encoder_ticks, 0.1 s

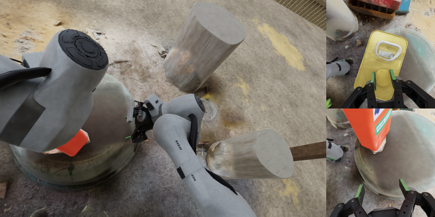R joints 6 8 23 -99 35 111 -88, 505 99 386, -15 57 -81, 97 26 0, 88. L joints 2 -16 -10 -98 22 78 -99, 436 338 535, -4 42 -91, 99 10 0, 39. Camera 292 112 1028, 48 -21 -85, 16 -93 32
2111,2135,2306,921,2447,3310,1052,88,2070,1871,1931,931,2298,2930,925,39

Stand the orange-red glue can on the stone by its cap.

2111,2135,2306,921,2447,3310,1052,88,2070,1872,1932,928,2292,2931,920,25
